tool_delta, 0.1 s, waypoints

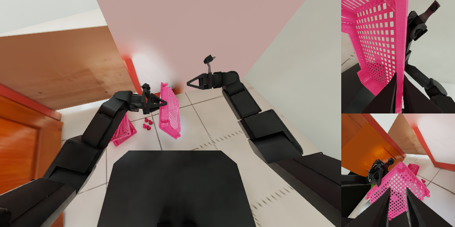R 90 321 350, -98 19 3, 16 69 71, 32. L -26 342 246, 99 15 1, 15 -99 1, 9. Base. Camera 769, 0 87 50, 100 0 0

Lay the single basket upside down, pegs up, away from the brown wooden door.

R499497507502498500501 L496506513496498500491 B500500500
